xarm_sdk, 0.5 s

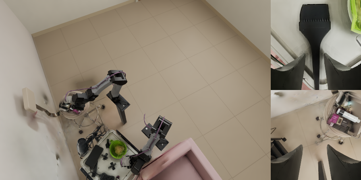R 298 -376 112, 63 -44 -64, -58 -82 -1, 45. L 264 236 19, 49 -33 -80, -57 -82 -1, 34. Camera 246 259 1342, -30 -30 -91, -71 70 0
right.set_servo_cartesian([298.2, -375.7, 111.7, -179.3, -50.1, -35.7])
right.set_gripper_position(443)
left.set_servo_cartesian([264.3, 235.6, 18.9, -179.2, -36.4, -35.1])
left.set_gripper_position(335)

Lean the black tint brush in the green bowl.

right.set_servo_cartesian([298.4, -375.5, 111.6, -179.3, -50.1, -35.7])
right.set_gripper_position(438)
left.set_servo_cartesian([262.0, 235.8, 15.2, -180.4, -35.5, -33.2])
left.set_gripper_position(328)
